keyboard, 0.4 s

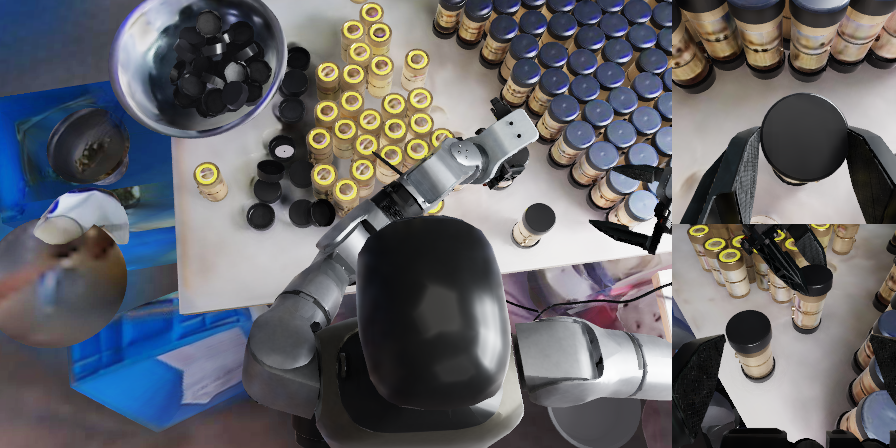R 364 789 278, -79 44 43, 48 1 87, 82. L 259 851 369, 68 64 35, 46 0 -89, 42. Camera 949, -1 96 29, 100 1 0

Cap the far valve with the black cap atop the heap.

L> d1 f2 w1 k2 j3 x11
